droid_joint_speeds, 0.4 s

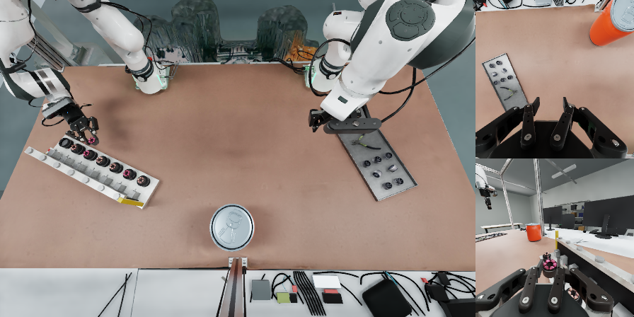R joints -34 13 -14 -147 89 98 -157, 456 -659 188, 76 63 -19, 64 -77 -2, 36. L joints -12 2 -14 -101 3 102 -26, 518 300 393, 1 4 -100, 0 -100 -4, 57. Camera 818 25 943, -33 -2 -94, 0 100 -2

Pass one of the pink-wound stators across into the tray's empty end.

[0.33, -0.19, 0.33, -0.22, 0.30, 0.18, -0.04, 1.00, -0.15, 0.21, -0.12, 0.02, 0.05, 0.16, -0.21, 0.35]
